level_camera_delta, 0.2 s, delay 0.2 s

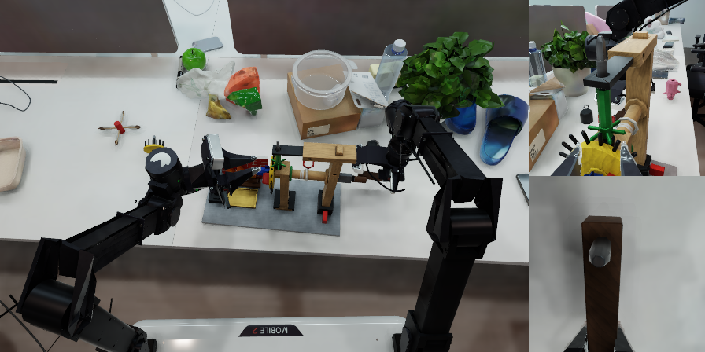R 287 808 434, 0 100 0, 17 0 98, 15. L -50 629 373, 97 1 25, 25 -1 -97, 24. Camera 863, -4 88 48, 100 4 0

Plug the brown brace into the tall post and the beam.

R500496499501500500485 L500500500500500500501
